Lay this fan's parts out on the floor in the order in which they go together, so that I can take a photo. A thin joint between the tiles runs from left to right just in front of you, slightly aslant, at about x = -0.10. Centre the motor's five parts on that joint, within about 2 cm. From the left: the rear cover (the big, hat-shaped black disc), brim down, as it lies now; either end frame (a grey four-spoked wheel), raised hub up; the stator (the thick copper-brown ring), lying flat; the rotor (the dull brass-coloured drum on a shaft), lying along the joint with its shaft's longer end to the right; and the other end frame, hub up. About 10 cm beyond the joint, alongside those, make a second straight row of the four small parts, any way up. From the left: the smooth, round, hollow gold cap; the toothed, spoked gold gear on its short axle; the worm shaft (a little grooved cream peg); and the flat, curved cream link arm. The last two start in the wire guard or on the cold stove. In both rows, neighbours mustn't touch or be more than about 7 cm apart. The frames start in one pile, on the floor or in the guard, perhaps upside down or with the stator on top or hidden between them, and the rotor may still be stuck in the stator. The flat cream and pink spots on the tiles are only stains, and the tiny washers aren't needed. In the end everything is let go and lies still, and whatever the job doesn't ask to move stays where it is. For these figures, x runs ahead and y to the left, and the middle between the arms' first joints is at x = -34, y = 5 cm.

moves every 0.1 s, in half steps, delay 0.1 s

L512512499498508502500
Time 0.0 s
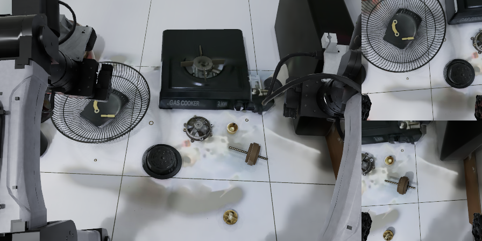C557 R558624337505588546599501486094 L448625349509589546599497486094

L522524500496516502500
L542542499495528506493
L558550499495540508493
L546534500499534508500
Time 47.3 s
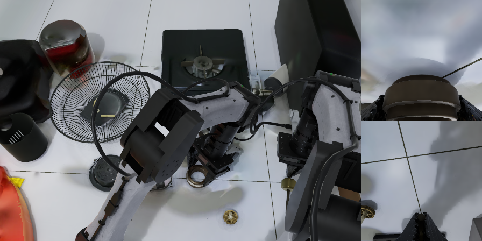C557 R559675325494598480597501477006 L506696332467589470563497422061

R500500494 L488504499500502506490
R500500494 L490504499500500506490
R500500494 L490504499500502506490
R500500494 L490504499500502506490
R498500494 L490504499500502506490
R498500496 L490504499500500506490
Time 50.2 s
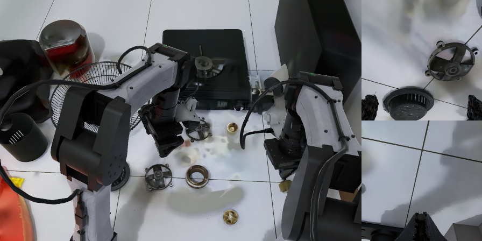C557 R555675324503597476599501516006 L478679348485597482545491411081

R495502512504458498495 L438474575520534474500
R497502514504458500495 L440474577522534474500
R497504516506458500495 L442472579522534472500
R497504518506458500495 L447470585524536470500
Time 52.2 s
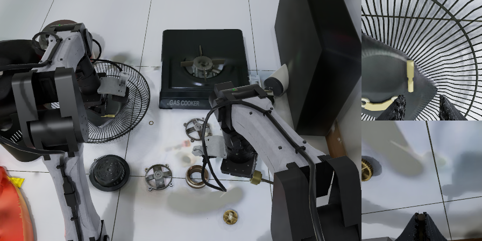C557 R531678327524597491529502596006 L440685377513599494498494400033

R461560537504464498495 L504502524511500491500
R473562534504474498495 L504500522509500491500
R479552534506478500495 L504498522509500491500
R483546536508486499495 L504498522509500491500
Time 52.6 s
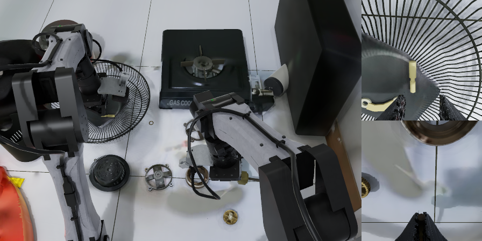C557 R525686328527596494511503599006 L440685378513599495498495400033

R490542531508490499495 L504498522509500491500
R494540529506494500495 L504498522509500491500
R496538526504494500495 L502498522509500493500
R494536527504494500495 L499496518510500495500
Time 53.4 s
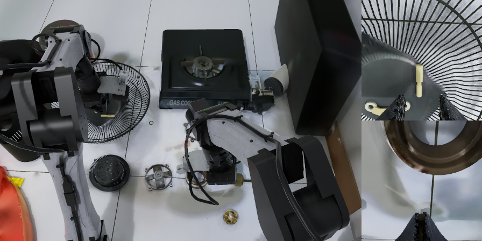C557 R524692329527596496508502600006 L441686380517599497498498400033

R496520522504496500495 L499494508
R498518520 L499494508
R497518518 L499494508
R497518518 L499494508
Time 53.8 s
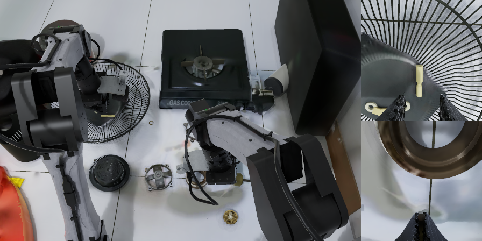C557 R524692329527596497508501600006 L441685380517599497498498400033

R497518518 L498494506
R497518518 L498496506
R497518518 L498496504
R497516516 L498496502
R499508512 L498496502
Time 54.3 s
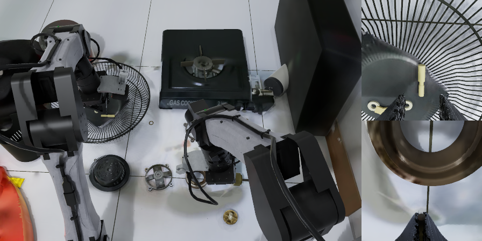C557 R524694330527596497507501600006 L441685380517599498498499400033

R499502508 L498496502
R500500504 L500496502
hold
L500496502
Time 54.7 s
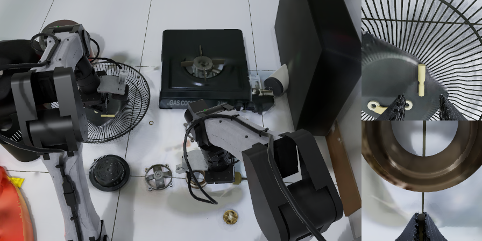C557 R523695331527596498507500600006 L441685380517599498498499400033

L500496502
L500496502
L500496502
R500500502500500500539
R500500502500500500539
R500500502500500500526
R498498500
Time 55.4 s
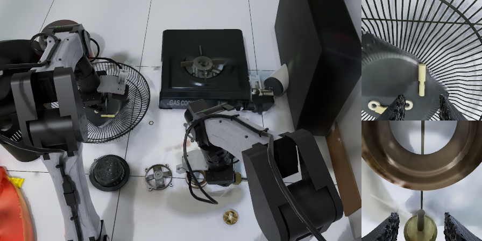C557 R524694332528596498506500600044 L441685380517599498498499400033

R498480500
R496460500
R489430513505514508505
R484406525507526513505
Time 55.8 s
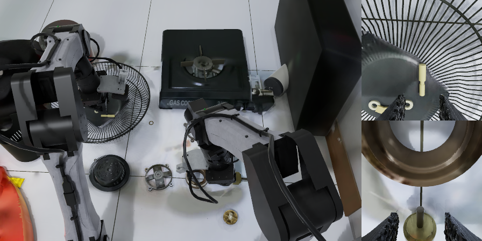C557 R524693332528596498506500600045 L441685380517599498498499400033

R481414534512540519509
R478432530510550523507
R480458524508556525509
R472474524506558530506
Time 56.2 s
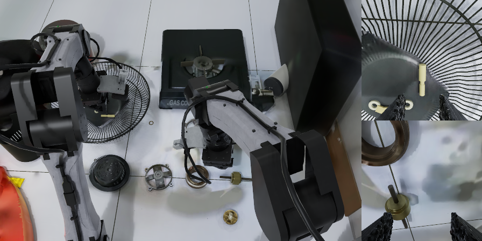C557 R522682340524597504520491598056 L441685380517599499498499400033

R468486529507558532509
R467492533507558532506
R465494539509560531508
R462492545513560533506
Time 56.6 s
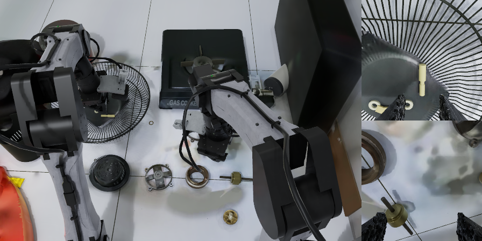C557 R520680345516599504543489589067 L441685380517599499498499400033

R460490551515560533509
R459488558517560535506
R459488564519560535508
R459488568519560537506
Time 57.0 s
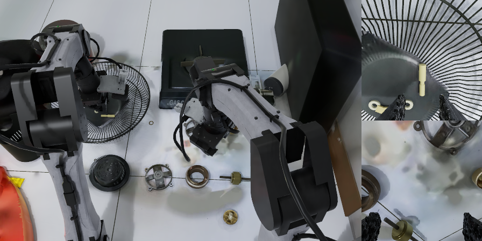C557 R517679350509599507565489575078 L441685380517599499498499400033

R459488568519560537509
R458486572521560536506
R456492574521558534508
R458498574521554534506
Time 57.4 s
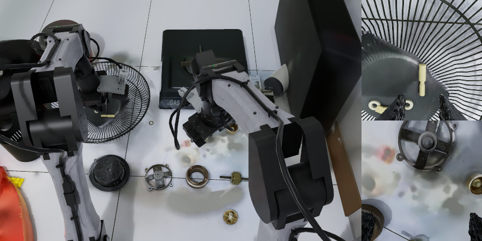C557 R514679357502599513583491555089 L441685380517599499498499400033

R463498563517542531500
R468504551514530525500
R472506544512520521500
R473508540510516519500
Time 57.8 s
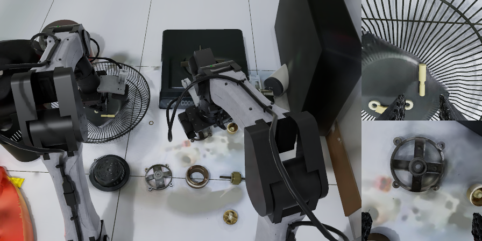C557 R512682363499598518592494540093 L441685380517599499498499400033

R475510534507512517500
R476510530507510517500
R476510528507508517500
R478512524507506515500
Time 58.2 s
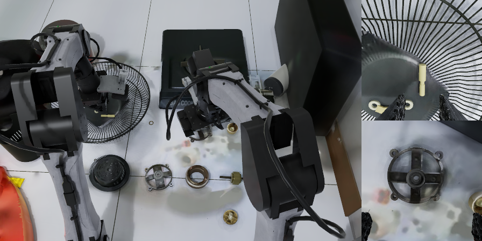C557 R511684365498598520593495536093 L441685380517599499498499400033

R480516520503506516500
R481514514503506514500
R481510512501504514500
R483506511503504514500
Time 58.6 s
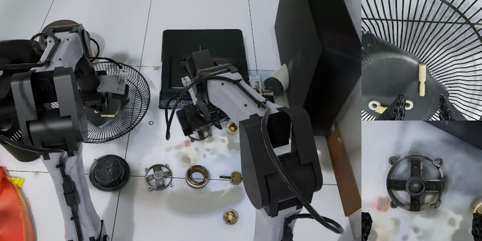C557 R510685367497598521593495536093 L441685380517599499498499400033

R483504511503504514500
R483504511501504514500
R483504509501504514500
R483504509501504514500
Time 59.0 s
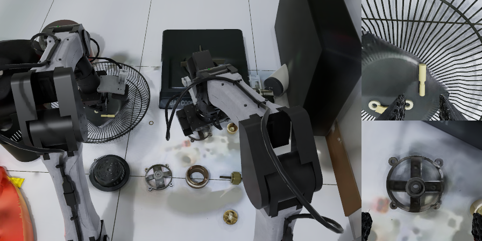C557 R510685367497598522593495535093 L441685380517599499498499400033

R483504509501504514500
R483504509501504514500
R483504509501504514500
R487502509501504512500
R491502507501504508500
R496500504
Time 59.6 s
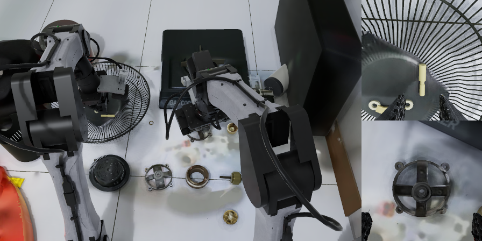C557 R508686367493597522594499534093 L441685380517599499498499400033

R498498504
hold
hold
hold
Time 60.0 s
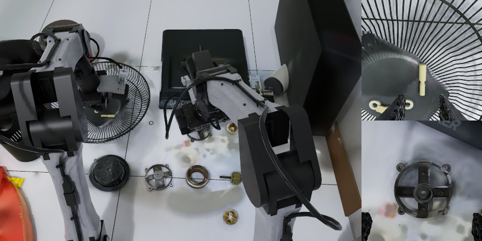C557 R508686368492597522594500534093 L441685380517599499498499400033

R500498504
R500498504
R500498504
R500498504
R500498504
R500498502
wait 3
R498514504
R497530508
R499530508
R498534504
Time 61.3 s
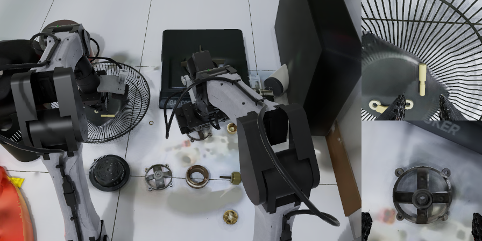C557 R508688369492597523594500533093 L441685380517599499498499400033

R498532502
R498532502
R500532500
R500524498
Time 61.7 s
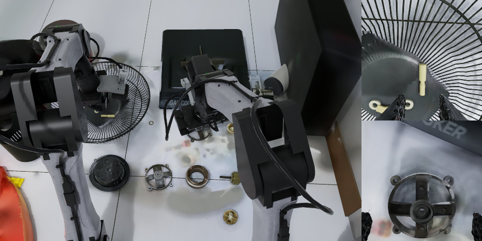C557 R508692371492597523594500533093 L441685380517599499498499400033

R500522498
R500522498
R500524496
R500524494
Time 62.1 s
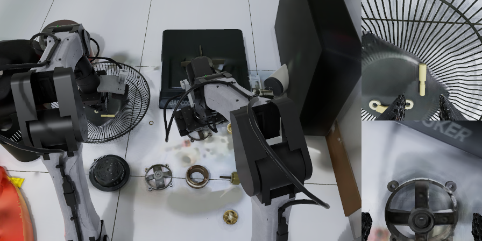C557 R507694371492597523594500533093 L441685380517599499498499400033

R500522496
R500518494
R500514494
R501510492
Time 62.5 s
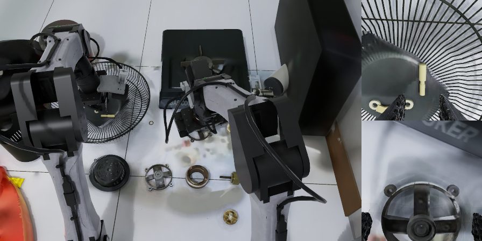C557 R507696372492597523594500533093 L441685380517599499498499400033

R501510492
R501510490
R501510490
R501510490
R501510490
R501510490
R501508492
R500506494
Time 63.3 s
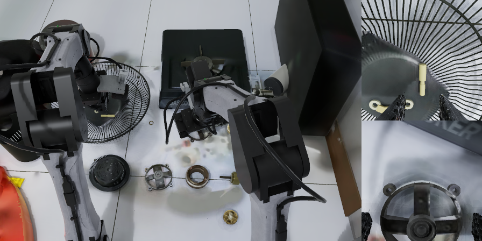C557 R507697371492597523594500533093 L441685380517599499498499400033

R500502496
hold
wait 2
R498502498500500500460
R500500498500500500460
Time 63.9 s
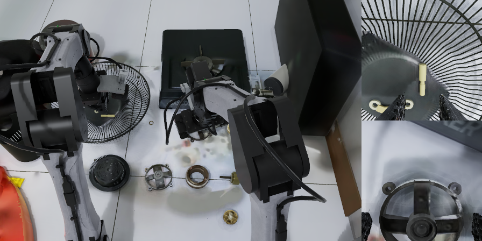C557 R507697371492597522594500533084 L441685380517599499498499400033

R498500498500500500460
R498500498500498500460
R500500498500500500460
R500500498500500500460
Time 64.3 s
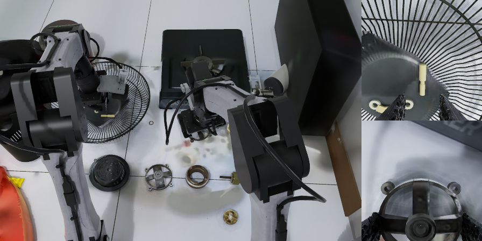C557 R507697371492597522594500533072 L441685380517599499498499400033

R498466500502500500490
R498432500
R515402487504502500490
R532372477506506502490
R555384461508512501490
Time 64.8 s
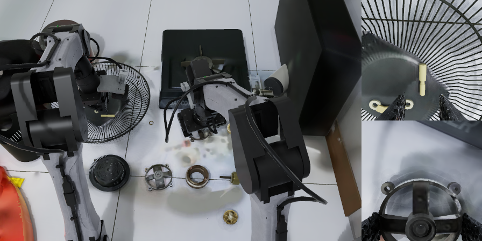C557 R508694370492598521594501533072 L441685380517599499498499400033

R570406454508516501490
R572442446502516500490
R571470438498516498490
R571476438498516498490
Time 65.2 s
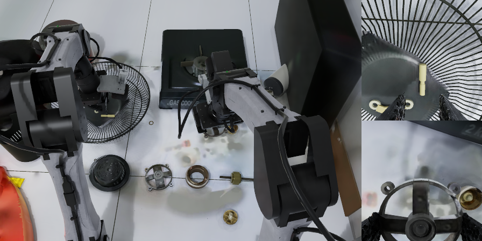C557 R518683364493597524597500524072 L441685380517599499498499400033

R566470442502514500490
R568462448506514500490
R568462448506514500490
R564468449504512500490
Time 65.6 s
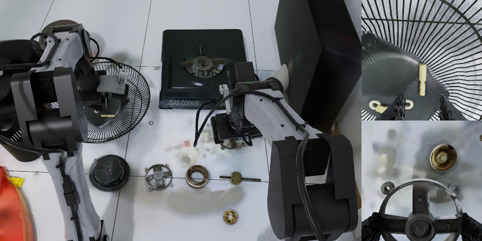C557 R531683354496597522599501512072 L441685380517599499498499400033

R564474447504510500490
R566478444504510498490
R562480447504508498490
R564484447504508498490
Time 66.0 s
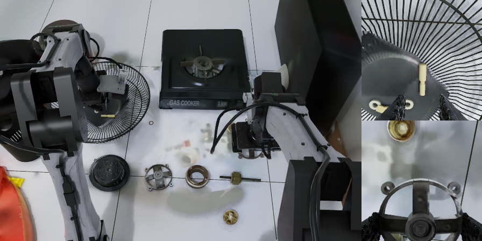C557 R541683348499597523600501502072 L441685380517599499498499400033

R564488447504506498490
R560492447504506498490
R560494451504504498490
R560498453506504498490
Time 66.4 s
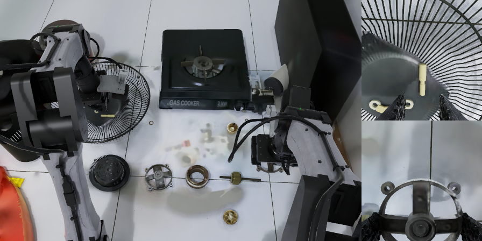C557 R553685339501598521600501492072 L441685380517599499498499400033

R559498459508504497490
R546508470510500495490
R531512487512496495490
R522514498512494495490
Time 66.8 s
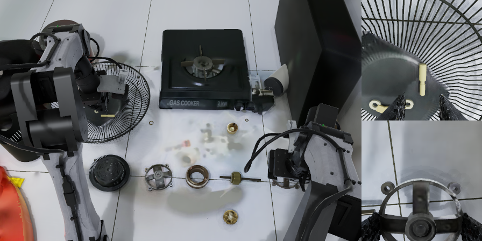C557 R562690329501598519599502484072 L441685380517599499498499400033

R518510505512494495490
R515500511511494493490
R511502511510492495490
R507504511508492495490
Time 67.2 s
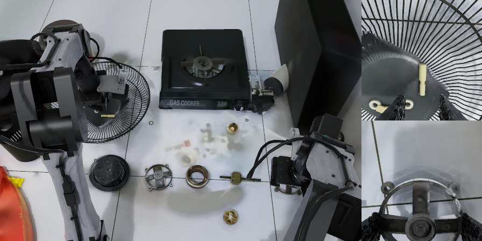C557 R564693329502598521599501484072 L441685380517599499498499400033

R505508510508494495490
R505510508506494498490
R505506508506494498490
R505504510506494498490
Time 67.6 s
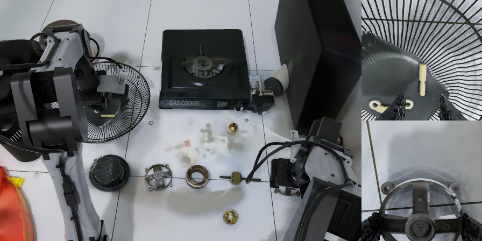C557 R564695329502598522599501484072 L441685380517599499498499400033

R505506510506494496490
R503502508504494498490
R503498508504494498490
R503494510506494498490
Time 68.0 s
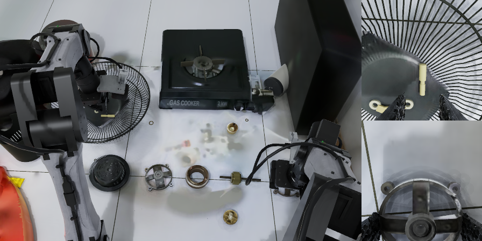C557 R564697329502598522599501484072 L441685380517599499498499400033

R503492510506494496490
R503492508504494498490
R502492506504494498490
R502492506504494498490
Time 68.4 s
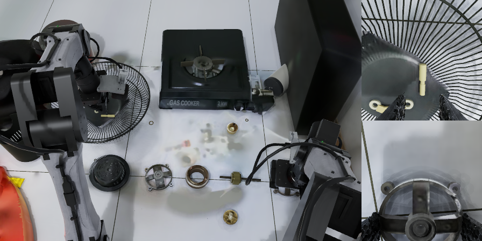C557 R564697329502597522599501484072 L441685380517599499498499400033

R502492506504494498490
R502492506504494498490
R502492506504494498490
R502492506504494498490
R502492504504496498490
R502492504
R500492504
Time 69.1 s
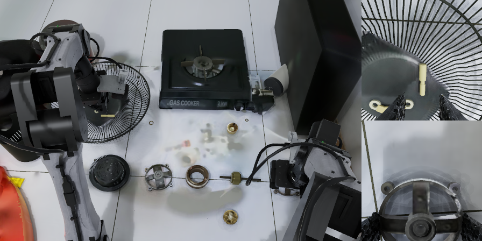C557 R564697329502597523599501486072 L441685380517599499498499400033

R500492504
R500492504502500498520
R500492504504500498520
R502490504504498498518
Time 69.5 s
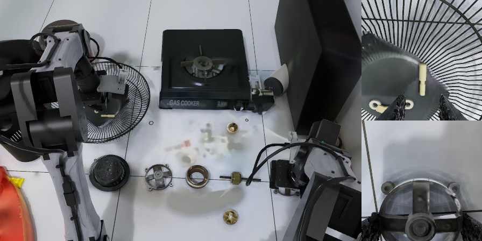C557 R564697329502597523599501486082 L441685380517599499498499400033

R500490504
R500472504
R500452502
R484420519504496498500
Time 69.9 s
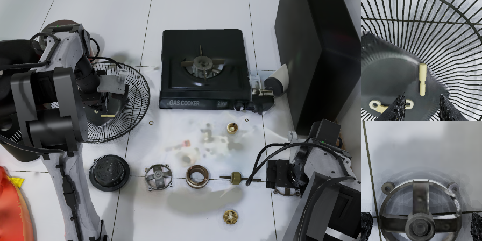C557 R564696330502597523599501487091 L441685380517599499498499400033

R469392537504492498500
R450408550504490500488
R438438547500490502488
R437468537496494502494
